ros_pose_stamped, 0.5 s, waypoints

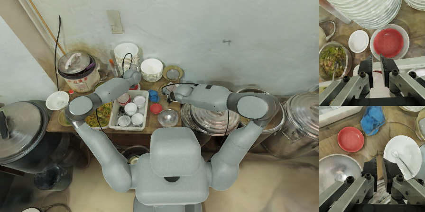R 516 -23 222, 50 18 -85, 74 -60 32, 12. L 684 256 192, 53 23 -81, -12 -93 -34, 11. Camera -144 43 1189, 52 0 -85, -3 -100 -1
right_pose: {position: {x: 0.5160, y: -0.0226, z: 0.2221}, orientation: {x: 0.850, y: 0.447, z: 0.275, w: 0.041}}
right_gripper: {position: 0.0122}
left_pose: {position: {x: 0.6838, y: 0.2561, z: 0.1918}, orientation: {x: -0.946, y: 0.105, z: -0.265, w: 0.153}}
left_gripper: {position: 0.0111}

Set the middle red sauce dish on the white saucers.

right_pose: {position: {x: 0.5162, y: -0.0229, z: 0.2220}, orientation: {x: 0.851, y: 0.448, z: 0.272, w: 0.038}}
right_gripper: {position: 0.0113}
left_pose: {position: {x: 0.6308, y: 0.3419, z: 0.2702}, orientation: {x: -0.920, y: 0.241, z: -0.286, w: 0.120}}
left_gripper: {position: 0.0112}
